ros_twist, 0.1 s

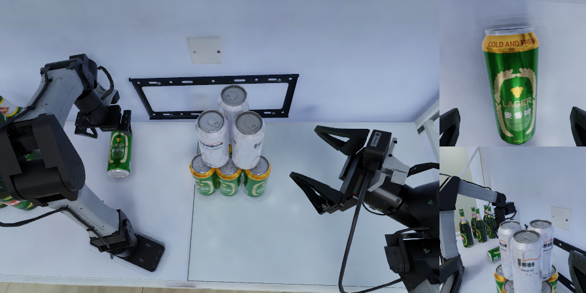R 239 -45 366, 17 98 9, 99 -17 -2, 98. L 252 474 109, 0 0 -100, 41 -91 0, 98. Camera -1 3 787, 42 21 -88, 37 -93 -5

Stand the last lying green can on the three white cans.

right_twist: {linear: {x: 0.000, y: 0.000, z: 0.000}, angular: {x: 0.00, y: 0.00, z: 0.00}}
right_gripper: {position: 0.098}
left_twist: {linear: {x: 0.016, y: 0.014, z: -0.032}, angular: {x: 0.09, y: -0.11, z: 0.06}}
left_gripper: {position: 0.098}
